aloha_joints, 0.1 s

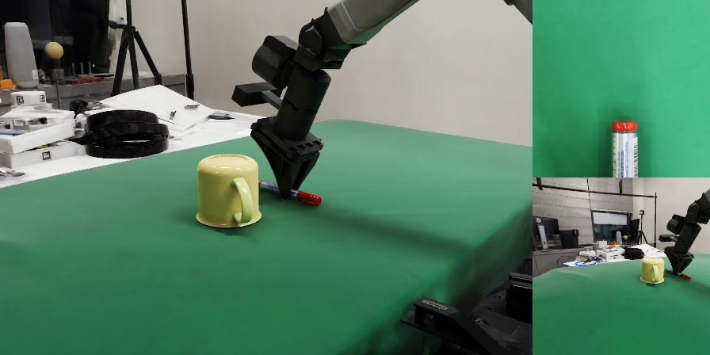R joints 3 134 101 -31 2 3, 507 21 17, 44 -2 -90, -2 -100 1, 14. Camera 30 624 260, 63 -72 -27, -75 -66 0
[0.050, 2.336, 1.755, -0.540, 0.043, 0.059, 0.19]

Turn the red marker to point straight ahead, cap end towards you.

[0.062, 2.315, 1.725, -0.514, 0.040, 0.057, 0.00]
